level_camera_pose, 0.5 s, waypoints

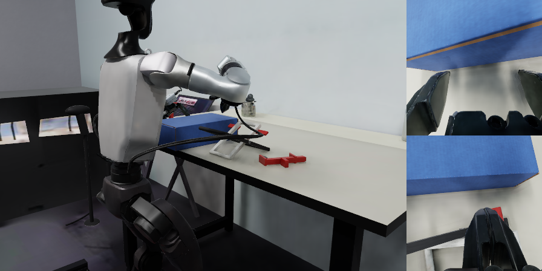R 69 186 1166, -17 76 62, 84 -22 50, 0. L -82 267 1358, 68 68 -28, -70 49 -52, 70. Camera 317, 0 23 97, 100 0 0
R517547541483576562584478550000 L479567589568568472430549448070

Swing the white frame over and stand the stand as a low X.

R512555549472582550590503544000 L480567589568568472430549448070
